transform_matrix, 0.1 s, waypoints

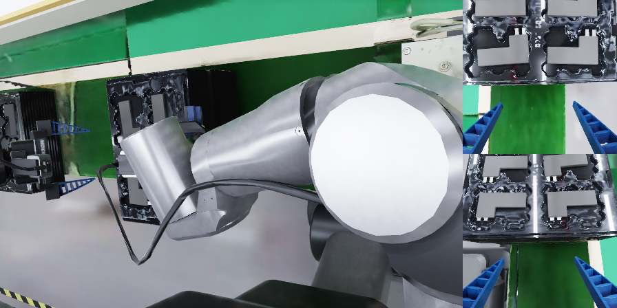R 229 221 230, -2 53 -85, 100 2 -1, 100. L 220 523 241, 1 -43 -90, -100 -2 1, 101. Camera 304 -195 781, -12 53 -84, -6 -85 -53
right matrix: -0.012 1.000 -0.015 0.229 0.849 0.018 0.528 0.221 0.529 -0.006 -0.849 0.230; gripper: 0.100
left matrix: 0.023 -1.000 0.005 0.220 -0.904 -0.023 -0.427 0.523 0.427 0.005 -0.904 0.241; gripper: 0.101

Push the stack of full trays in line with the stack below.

right matrix: -0.015 1.000 -0.010 0.231 0.840 0.018 0.543 0.212 0.543 0.000 -0.840 0.255; gripper: 0.101
left matrix: 0.017 -1.000 0.008 0.221 -0.889 -0.019 -0.458 0.526 0.458 0.001 -0.889 0.262
